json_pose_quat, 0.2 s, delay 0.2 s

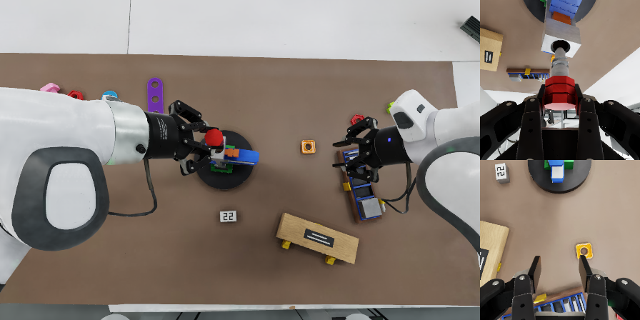R 562 -241 202, 1 44 -90, 99 -9 -4, 49. L 579 52 284, 15 -64 -75, 97 23 0, 37. Camera 459 9 765, 16 -2 -99, 0 -100 2
{"right": {"position": [0.562, -0.241, 0.202], "rotation": [0.164, -0.723, -0.652, -0.155], "gripper": 0.049}, "left": {"position": [0.579, 0.052, 0.284], "rotation": [0.277, 0.582, 0.733, -0.220], "gripper": 0.037}}

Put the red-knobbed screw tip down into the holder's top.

{"right": {"position": [0.561, -0.241, 0.202], "gripper": 0.048}, "left": {"position": [0.579, 0.051, 0.268], "rotation": [0.277, 0.582, 0.732, -0.220], "gripper": 0.001}}
